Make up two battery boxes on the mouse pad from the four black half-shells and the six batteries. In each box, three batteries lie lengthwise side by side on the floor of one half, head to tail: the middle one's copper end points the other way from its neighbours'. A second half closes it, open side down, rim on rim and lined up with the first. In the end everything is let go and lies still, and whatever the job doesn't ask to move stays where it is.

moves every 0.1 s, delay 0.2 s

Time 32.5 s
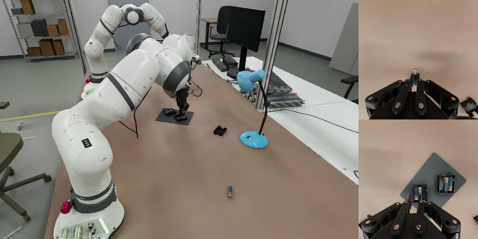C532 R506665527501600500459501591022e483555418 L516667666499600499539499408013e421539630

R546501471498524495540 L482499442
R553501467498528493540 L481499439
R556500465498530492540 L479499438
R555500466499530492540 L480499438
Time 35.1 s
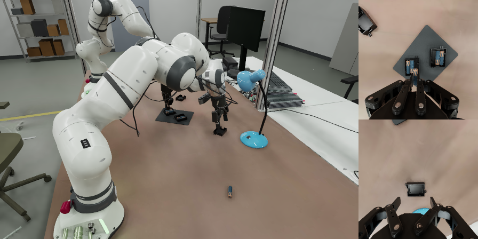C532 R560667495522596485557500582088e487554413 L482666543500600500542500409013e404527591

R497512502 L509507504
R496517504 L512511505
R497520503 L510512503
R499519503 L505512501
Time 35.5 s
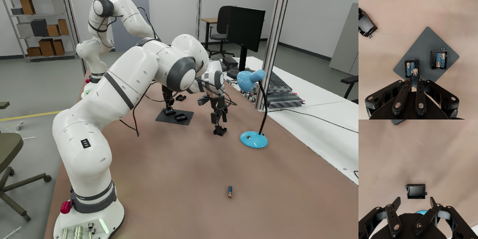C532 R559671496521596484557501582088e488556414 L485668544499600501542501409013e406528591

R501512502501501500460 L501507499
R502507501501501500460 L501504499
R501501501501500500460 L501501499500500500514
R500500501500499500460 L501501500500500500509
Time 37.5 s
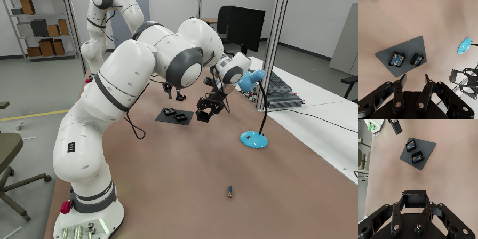C532 R527647488451587510586546522064e491541393 L493645540516580443583457463068e399519608

R472470513505528524490 L510466496467484509500
R474471527506527523490 L509468494466487511500
R478473533508527522490 L510468494466488513500
R483471539510527523490 L510469495466491514500
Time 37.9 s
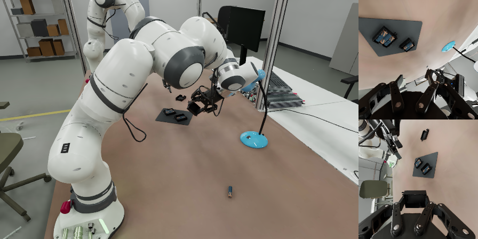C532 R515634494433563539566575493064e491538386 L498630537525547415593463507078e400519614

R485471541511527524490 L510469495467493515500
R487471544512523526490 L509474495473496512500
R488472545513521527490 L508480497479498509500
R493477539513516524490 L504489498488499506500
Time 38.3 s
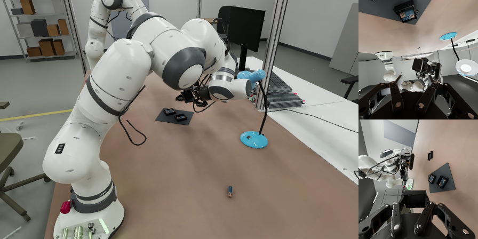C532 R508622511436531571530594487064e493539382 L502617535529509405596492528078e405523620

R495481532511512519490 L502495499495500503500
R499486521508507511490
R502493514505505504490
R503497505
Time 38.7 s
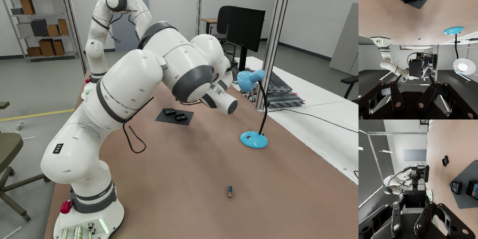C532 R505614525445501584500600499064e497544382 L504614535529500404596500529078e409525622

R501498502
hold
hold
hold
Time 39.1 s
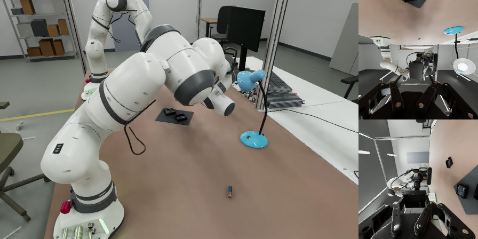C532 R506614526447500585500600500064e499546382 L503614535529500404596500529078e409525622

L500500498
L500500497
L502500491
L505501486
L507501480
L508501478
L508501480
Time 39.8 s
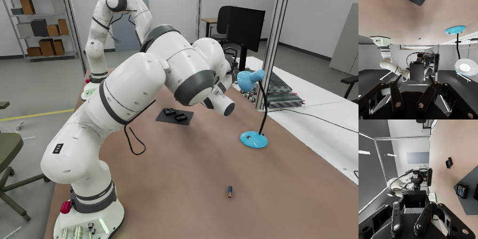C532 R506614526447499585500600501064e499546382 L504614530529500404596501529078e410526621

L507501483
L505501490500499499460
L503500495500499499460
L502500498500499500460
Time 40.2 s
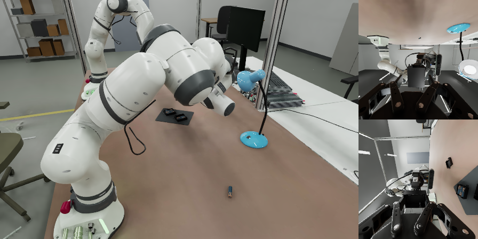C532 R506614526447499585500600501064e498546382 L507614523529500404596500529076e412528619

L501500498500500500460
R501500500500500500525 L501500499500500500460
R501499500500500500525 L500500498500500500460
R501500499500500500525 L500500498500500500460
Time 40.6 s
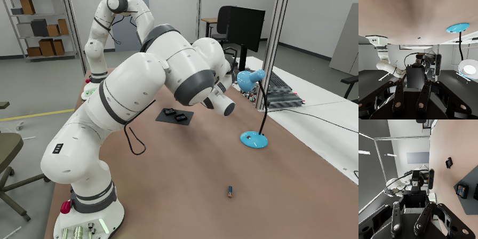C532 R506614526447499585500600501064e498546382 L507614523530500404596500530052e412528619

R501500497500500500517 L501501499500500500460
R504500488499500500508
R506500479
R509504465494499503500 L498504501504500498490
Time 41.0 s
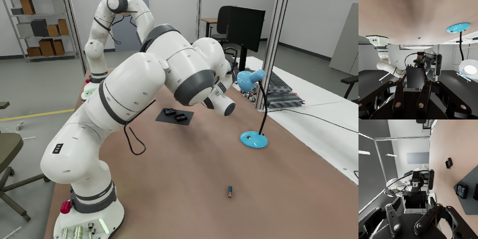C532 R507614525447500585500600500088e498544380 L507614522529500404596500529052e412528618

R511508457489499506500 L496507503508500496490
R514515448479501510460 L491514506516501493490
R515519445472502513460 L487518509521502490490
R515523441467505514460 L486522510525504489490
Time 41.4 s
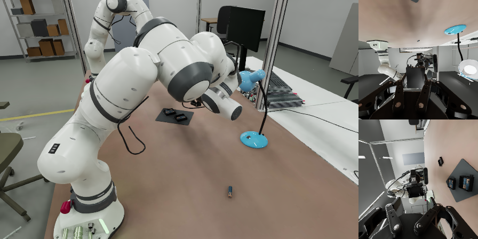C532 R513617508448509585490598483085e493537375 L506618524529510405595491528052e410526617

R516524442466507515461 L486523510525505489490
R516526439465510514471 L486525511525507489490
R517525440466512514480 L485525511525508489490
R517525440466515512490 L486524512525509490490
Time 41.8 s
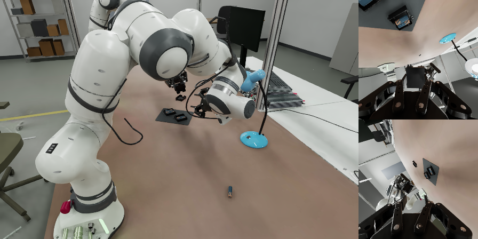C532 R520628483452540578467574442046e481526372 L500627528527539412593466513052e403521613

R517526440467517511500 L486523511525510491490
R517526441468520510500 L485524512525512492490
R517526441469521509500 L486524513525513493490
R518525440470523507500 L486524513525514495490
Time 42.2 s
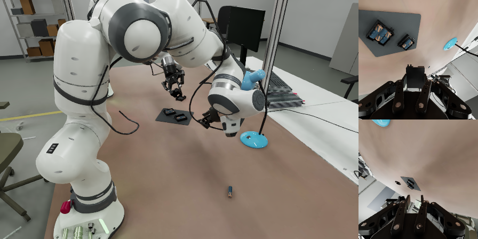C532 R528638458462567564439533428036e471519372 L494637532522566428587453484052e399519609

R518525440470524506500 L486524513525514495490
R518525439472526504500 L486524513524515496490
R518526440472528502500 L486524514524516497490
R519525439474529499500 L487524514524517499490
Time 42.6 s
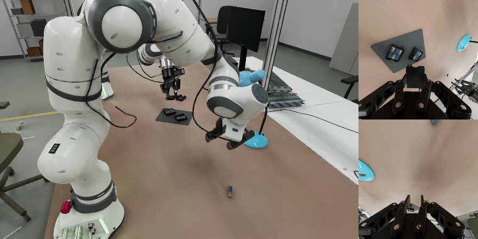C532 R537648433474587542414499450036e465517371 L488647536515586451576458450052e398519605

R518525440475530498500 L488524514523517500490
R518525441477530496500 L488523513522517502490
R518526441478529494500 L489523514522517503490
R515523456484523494500 L491519512519515503490
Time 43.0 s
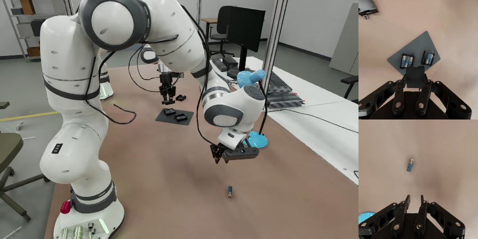C532 R545659407490598517401491495036e465516371 L482657542506597478558479421052e399521600

R511519467488516495500 L493515509515512502490
R507510484494508497500 L496508506508507502490
R503505493497503498500 L499504504504503501490
L501501503
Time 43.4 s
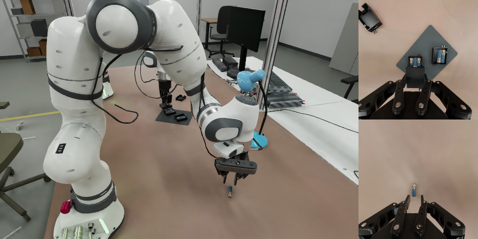C532 R550666393500600500402499521036e468518371 L479663545500600499543499410052e401523595

L500501502
hold
hold
R501502499 L501501501
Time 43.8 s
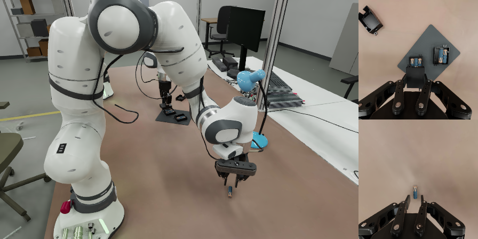C532 R550667393500600501403500522036e468518371 L479664545500600500542500409052e402524595

R501504499 L503502502
R502512498 L509505504
R503518497500501500500 L513508506
R503521497 L514512506
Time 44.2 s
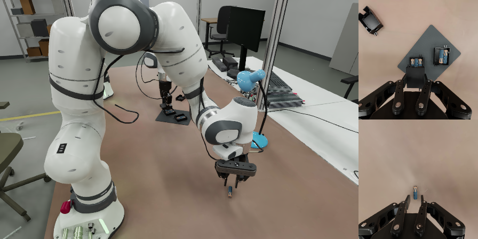C532 R550668393500600500403500522036e470519371 L480664546500600500542500409052e403525594

R502519499 L511513504
R501512500500500500464 L506512501
R501507500500500500464 L502510500
R502502499500500500468 L501506500
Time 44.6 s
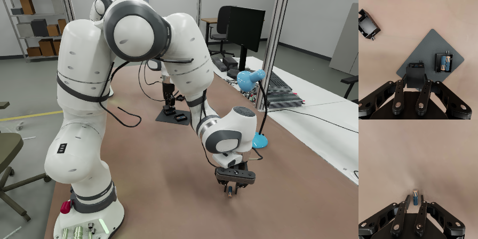C532 R550676392500600500403500523032e475522372 L484669548499600500542500409052e406528593

R501501500500500500478 L501503500
R501499500500500500487
R500498500500500500487
R500487500500500500487 L500501500500500500516
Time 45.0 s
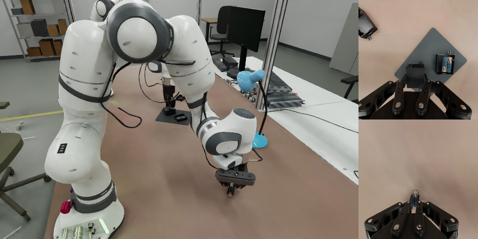C532 R550676392500600500403500523013e475522372 L484671548499600500542500409052e408529593

R499478500 L500501500500500500516
R496472506500498501490 L500501500500500500516
R493474513500495501490 L501500500500500500511
R487485530500487501490 L500496500
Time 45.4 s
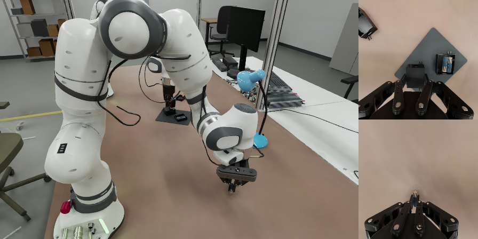C532 R551669392501600500403501522013e471519372 L484671548499600500542500409066e408529593

R482493543500480500490 L500492500
R478500556500476500490 L499486502
R478500559500474500490 L500482503500501500500
R477500561500473500490 L503486516500508500500
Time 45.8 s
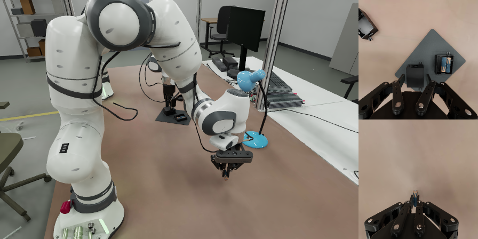C532 R544665409500600500400500495013e466517375 L485669548500600500542500409068e407528594

R477500561500473501490 L506493528500515500500
R478501561500473501490 L513499547500522501520
R479500561500473501490 L517500556499528500520
R479500561500473500490 L519499562499530500517
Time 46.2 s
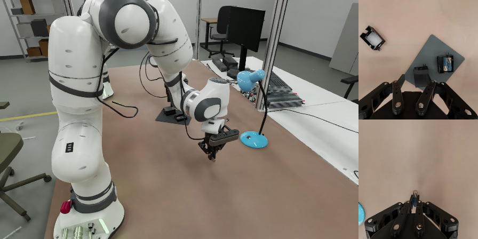C532 R533664435500600500411500455013e465518381 L488665559500600501522501403070e406525599

R478500561500473500490 L518499562499531500508
R479500561499473500490 L518500559500531501500
R479501561499473501490 L518501558500530500500
R480500561499473501490 L515504548500524500500
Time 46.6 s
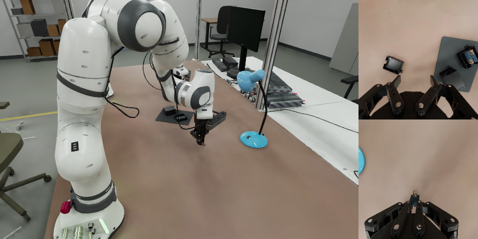C532 R523664461501600501436501423013e468522389 L497665586500600501476500403088e408525609

R479500561500473501490 L512506536499519500500
R479500562500473500490 L507506516499511501500
R479500563500473500490 L504504506500504500500
R480500562499472500490
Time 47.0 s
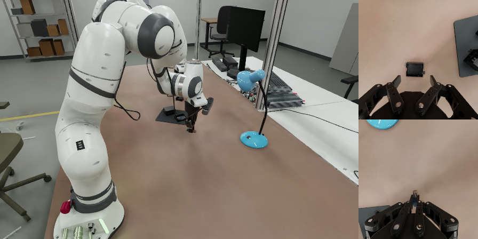C532 R513664487500600501473501404013e472529399 L502667603500600500450500413088e410527615

R479500562499472501490
R479500562499473501490
R480500562499474500490
R483501553499477500490
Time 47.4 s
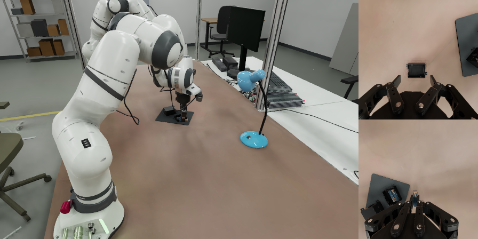C532 R503665513500600501515501401013e475540411 L502667602500600501449500414088e411527616

R485501545499481500490
R494501526500489501490
R498501514500495501490
R501500503
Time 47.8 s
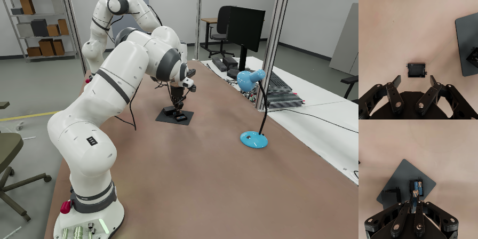C532 R497665532500600500541500409013e475550421 L502667602500600501449500414088e411527616

hold
hold
hold
hold
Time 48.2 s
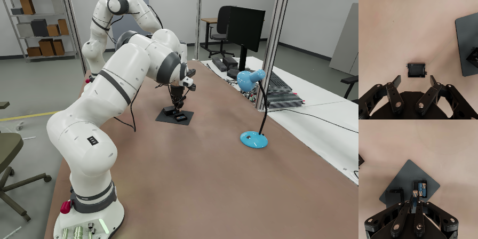C532 R497666533500600500542500409013e475553423 L502667602500600501449500414088e411527616

R502501501 L500502499
R504502501 L501504499
R508507503 L503512498
R512510505 L506518497
R510512504 L506522498
